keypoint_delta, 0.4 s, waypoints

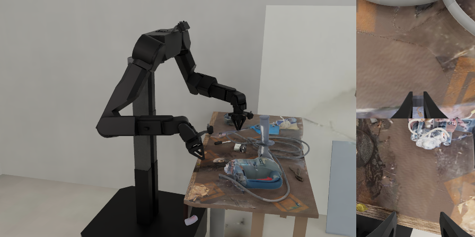R 104 689 1416, 50 86 2, 4 0 -100, 45. L 342 744 1877, 4 99 -11, -83 -3 -56, 11. Base. Camera 792, 0 34 94, 100 0 0

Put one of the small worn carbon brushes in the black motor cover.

R500500500500500505500500496 L480456644519501505498500513 B500500500
